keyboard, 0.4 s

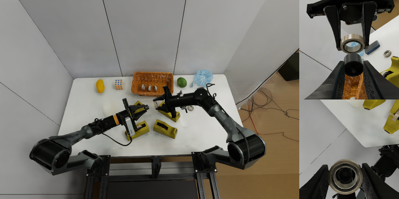R 27 693 393, -85 51 16, 29 69 -66, 40. L -43 695 366, 90 3 43, 29 71 -64, 23. Camera 974, -1 86 52, 100 2 0

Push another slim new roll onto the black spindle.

R> w1 x7 L> x23
